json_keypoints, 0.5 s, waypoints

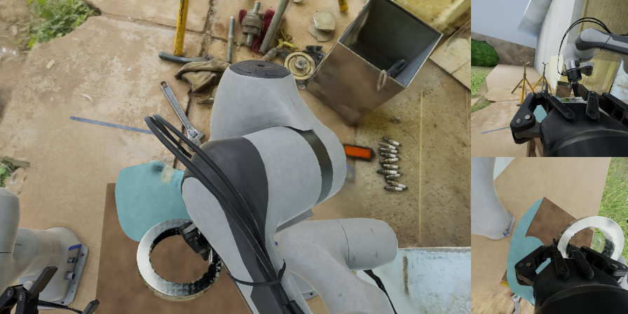R -5 -87 433, -56 14 -82, -33 87 37, 24. L -49 102 544, 83 -54 12, -55 -82 14, 75. Camera -7 -73 1016, 28 -10 -95, -2 -100 10
{"right": {"points": [62.1, -103.2, 530.7, 2.4, -105.6, 424.4, -12.2, -67.9, 440.7]}, "left": {"points": [-149.1, 166.6, 530.0, -75.5, 62.8, 550.8, -23.0, 140.4, 537.7]}}

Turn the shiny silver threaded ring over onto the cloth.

{"right": {"points": [27.9, -79.7, 549.7, 9.8, -79.5, 430.7, -2.8, -64.4, 434.3]}, "left": {"points": [-151.3, 162.5, 506.8, -77.7, 56.9, 516.2, -25.1, 135.9, 512.6]}}
